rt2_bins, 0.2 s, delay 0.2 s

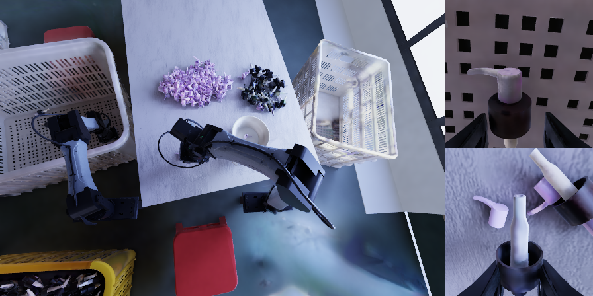R 178 12 473, -3 27 -96, -2 -96 -27, 29. L 400 491 37, 7 3 -100, 38 -92 0, 44. Camera 29 -15 1157, 26 -15 -95, -4 -99 14

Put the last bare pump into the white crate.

0 139 102 133 126 127 111 209 128 128 128 128 128 128 139
